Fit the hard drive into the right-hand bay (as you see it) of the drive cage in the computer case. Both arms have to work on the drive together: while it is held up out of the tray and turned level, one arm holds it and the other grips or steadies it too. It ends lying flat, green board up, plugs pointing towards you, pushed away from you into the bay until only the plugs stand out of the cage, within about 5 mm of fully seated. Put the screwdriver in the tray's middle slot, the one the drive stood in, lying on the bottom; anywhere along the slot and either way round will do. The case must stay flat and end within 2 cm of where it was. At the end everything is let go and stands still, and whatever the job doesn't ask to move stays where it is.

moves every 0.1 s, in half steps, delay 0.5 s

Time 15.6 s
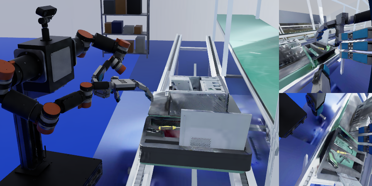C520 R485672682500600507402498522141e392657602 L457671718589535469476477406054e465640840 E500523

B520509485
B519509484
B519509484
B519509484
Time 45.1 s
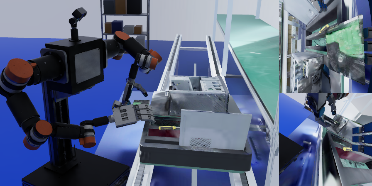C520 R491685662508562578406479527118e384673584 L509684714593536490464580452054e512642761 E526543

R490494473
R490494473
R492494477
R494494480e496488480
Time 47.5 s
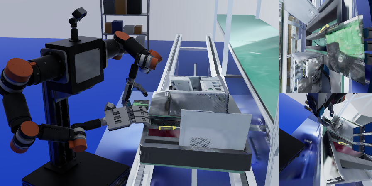C520 R483680643509562578406480527122e374667568 L509684714593536490464580452054e512642761 E526543

R500500496
R498498494
R498498494
R498498496
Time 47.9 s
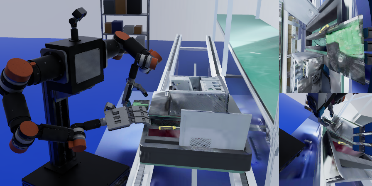C520 R483680642509562578406480527122e373666567 L509684714593536490464580452054e512642761 E526543

hold
hold
hold
hold
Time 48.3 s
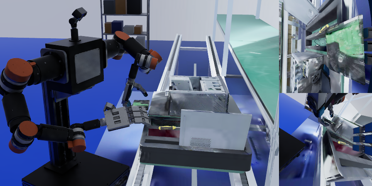C520 R483679641509562578406480527122e373666567 L509684714593536490464580452054e512642761 E526543

hold
B503496501
B506492502
B508488502
B511484502
B512483503
B513482503
B513482503
B513482503
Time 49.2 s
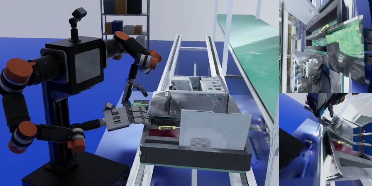C520 R482679640509562578406480527122e373666565 L509684712593536490464580452054e512642759 E526543

B512483503
B512483503
B512483503
B513483503
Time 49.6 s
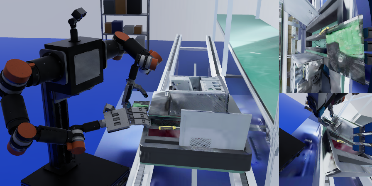C520 R483679635509562578406480526122e373666560 L509684708593536491464580451054e512642755 E526543

B513482503
B513482503
B513482504
B513482504
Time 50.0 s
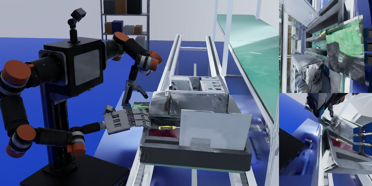C520 R483679631508562578406480526122e374666556 L509684704593536491464580451054e513642751 E526543

B513483503
B513483503
B512483503
B512483503
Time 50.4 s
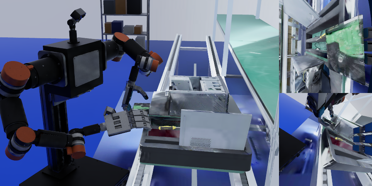C520 R484679626508562578405480525122e375666550 L510684699593536492465580451054e513642746 E526543

B512483504
B513482504
B513482504
B513482503
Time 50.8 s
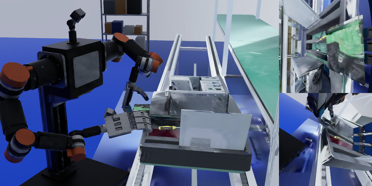C520 R485679622507562578405480525122e377666545 L510684694593536492465580451054e513642742 E526543

B513482503
B513483503
B513483503
B513483503
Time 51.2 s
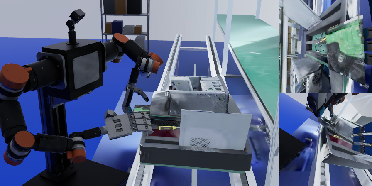C520 R486679617507562578405480524122e378666540 L511684690593536493465580451054e513642737 E526543

B512483503
B512482504
B512482504
B513482503
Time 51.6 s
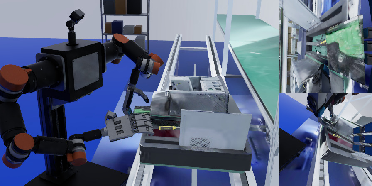C520 R487679613507562578405480524122e379666535 L511684686593536493465580451054e513642733 E526543

B513482503
B513483503
B513483503
B513483503
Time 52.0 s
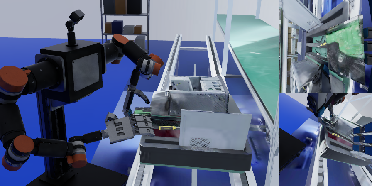C520 R487679609506562578405480523122e380666530 L511684682593536494466580450054e513642729 E526543

B513483504
B512482504
B512482503
B512482503
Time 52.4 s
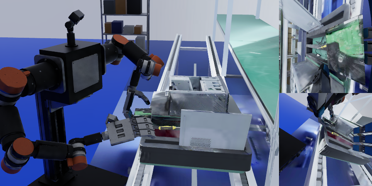C520 R488679604506562578405480523122e381666525 L512684678593536494466580450054e513642725 E526543

B513482503
B513483504
B513483503
B513483503
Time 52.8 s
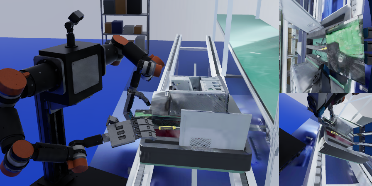C520 R489679600505562578405480522122e383666520 L513684673593536495466580450054e514642721 E526543

B513483504
B513482503
B512482503
B512482503
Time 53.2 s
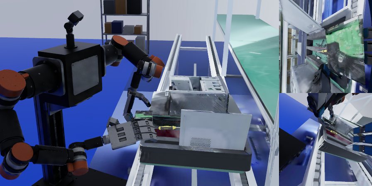C520 R490679595505562578405480522122e384666515 L513684669593536495466580450054e514642716 E526543

B512482503
B513483504
B513483504
B513483504
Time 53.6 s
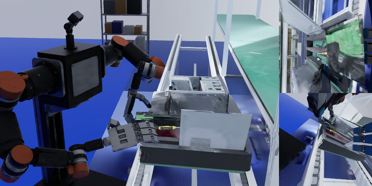C520 R491679590504562578404480521122e386666509 L514684664593536496467580450054e514642711 E526543

B513483503
B512482503
B512482503
B512482503
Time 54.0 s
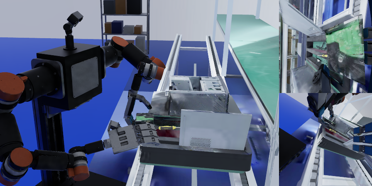C520 R492679586504562578404480521122e387666504 L514684660593536496467580449054e515642707 E526543

B513482503
B513483503
B513483504
B513483504
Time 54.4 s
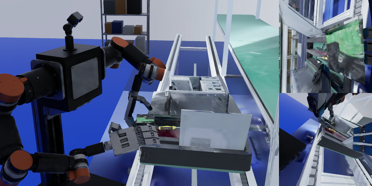C520 R493679581504562578404480520122e389666499 L515684655593536497467580449054e515642703 E526543

B513483503
B513482503
B512482503
B512482503
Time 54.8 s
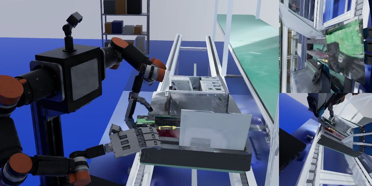C520 R494679577503562578404480520122e390666495 L515684652593536497467580449054e515642699 E526543

B512482504
B513482504
B513483503
B513483503
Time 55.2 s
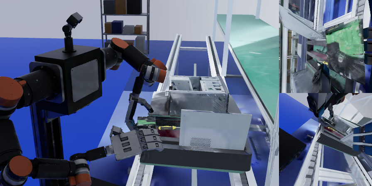C520 R495679572503562578404480519122e391666489 L516684647593536498468580449054e516642694 E526543

B513483503
B512482504
B512482504
B512482504
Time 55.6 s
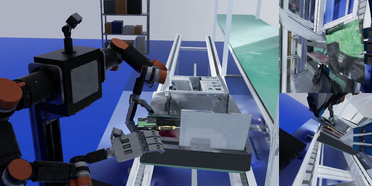C520 R496679568502562578404480519122e393666484 L517684642593536498468580449054e516642690 E526543

B513482503
B513483503
B513483503
B513483503
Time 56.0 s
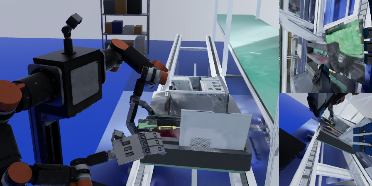C520 R497679564502562578404480518122e394666479 L517684638593536499468580449054e517642685 E526543

B512482503
B512482503
B512482504
B513482504
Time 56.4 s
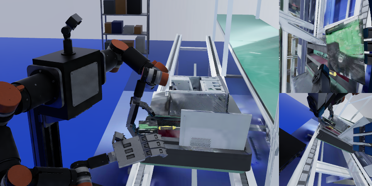C520 R498679559501562578404480518122e396666474 L518684634593536499469580448054e517642681 E526543

B513483503
B513483503
B513483503
B513482503
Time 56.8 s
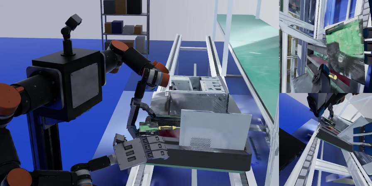C520 R499679555501562578404480517122e397666470 L519684630593536500469580448054e517642677 E526543

B512482503
B512482504
B512482504
B513482503
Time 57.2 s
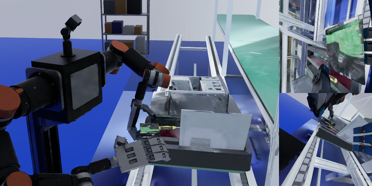C520 R501679551501562578404480517122e399666465 L519684626593536500469580448054e518642673 E526543

B510487503
B508491502
B505495501
hold
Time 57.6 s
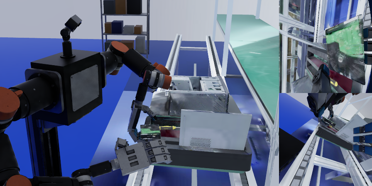C520 R502679547500562578403480516122e401666460 L520684621593536501469580448054e518642669 E526543

hold
hold
hold
L508494508502504498500
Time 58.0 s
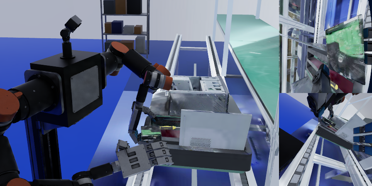C520 R503679543500562578403480516122e402666457 L521684618593536501470580448054e519642666 E526543

L514490516502508496500
L517488519500510494500
L517486519500510494500
L517486519500508494500
L517488519500508494500
L514490514500508496500
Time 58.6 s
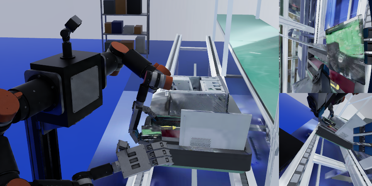C520 R503679543500562578403480516122e402666457 L523683620594534497469581450054e520641667 E526543

L514490514500508496500
L516488516500508496500
L517488519500510496500
L517488519500510494500
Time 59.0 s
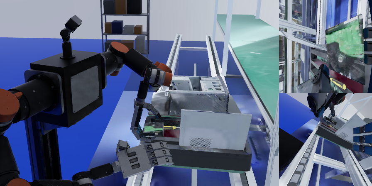C520 R503679543500562578403480516122e402666457 L526680624595531492469582452054e523641670 E526543

L517486519500508494500
L517486519500510496500
L514490514500508496500
L514490514500506496500
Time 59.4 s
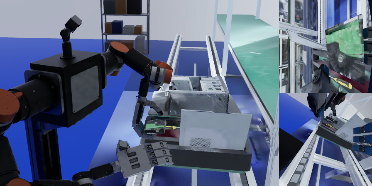C520 R503679543500562578403480516122e402666457 L529678627595528485468583454054e525640673 E526543

L515488518500508496500
L517486519498510494500
L517486519498510494500
L517488521500510496500
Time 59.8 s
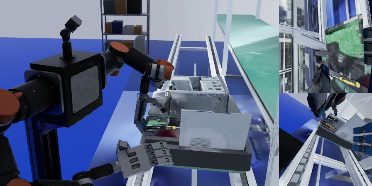C520 R503679543500562578403480516122e402666457 L533675631594524478468584456054e528638678 E526543

L517488519500510496500
L514490514500506496500
L514488514500506496500
L516486516500508494500
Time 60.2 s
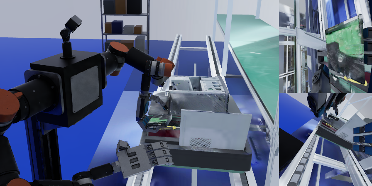C520 R503679543500562578403480516122e402666457 L536673635594521472468585458054e530637682 E526543

L517486519500508494500
L517488519500510496500e515478532
L517488521500510496500e515476534
L519486521500508494500
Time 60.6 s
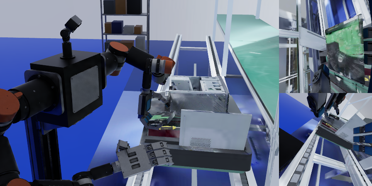C520 R503679543500562578403480516122e402666457 L539670638592518465468586460054e533635687 E526543

L514490514500506494500
L514490514500508496500
L518488517500510496500
L519486519500508494500
